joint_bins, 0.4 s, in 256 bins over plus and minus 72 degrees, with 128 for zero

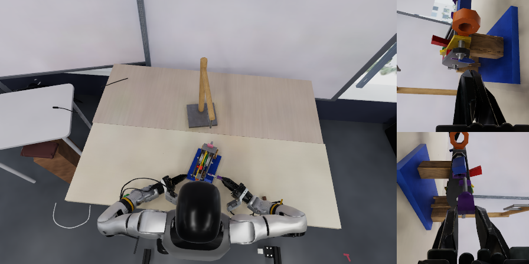R joints -31 -83 86 -16 -43 -2 -57, 215 -101 92, 58 82 3, -2 -2 100, 19. L joints -2 63 -37 -14 43 -26 22, 224 66 74, 54 -84 -8, -18 -2 -98, 0. Camera -91 8 1041, 49 1 -87, 7 -100 2

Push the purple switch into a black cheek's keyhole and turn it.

129 128 128 127 128 129 129 23 128 128 128 128 128 128 128 0
